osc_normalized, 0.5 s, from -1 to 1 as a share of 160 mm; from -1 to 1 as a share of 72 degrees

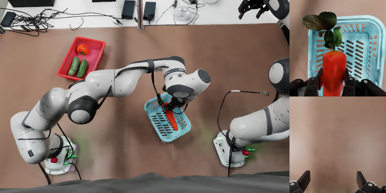R 569 -569 465, -4 -2 -100, 3 -100 2, 88. L 154 -134 214, -6 31 -95, 44 -84 -30, 41. Camera -185 16 1182, 40 -2 -92, -4 -100 1

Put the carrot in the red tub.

[0.000, 0.000, 0.000, 0.000, 0.000, 0.000, -1.00, 0.419, 0.432, -0.029, -0.075, 0.000, -0.078, 0.98]
